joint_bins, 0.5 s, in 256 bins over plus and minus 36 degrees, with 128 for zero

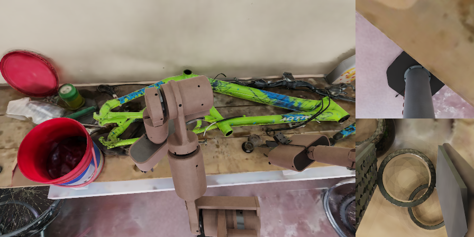R joints -42 99 29 -74 22 81 36, 474 35 45, 42 25 -88, 48 -88 -2, 33. L joints -129 -106 85 -103 25 138 -29, 431 420 132, 2 1 -100, 67 -74 0, 81. Camera 257 399 734, 45 -6 -89, -7 -100 3

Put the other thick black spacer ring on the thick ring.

146 150 116 161 132 119 138 71 128 128 128 128 128 128 128 253
